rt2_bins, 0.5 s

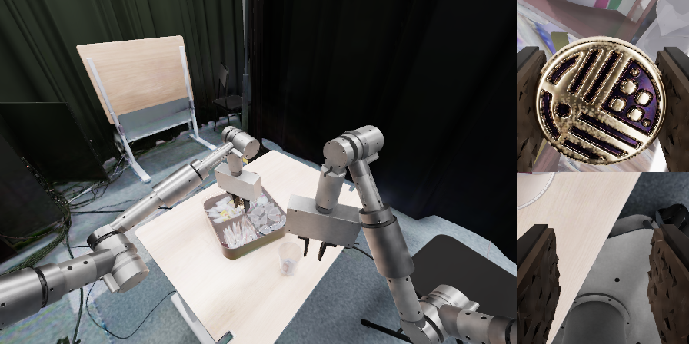R 402 -138 175, 1 -1 -100, -30 -95 1, 28. L 640 58 96, 9 -6 -99, -51 -86 0, 33. Base. Camera 80 1 675, 80 0 -61, 0 -100 0

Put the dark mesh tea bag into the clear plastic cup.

0 128 128 128 128 128 128 34 128 126 126 127 128 128 255 128 128 128
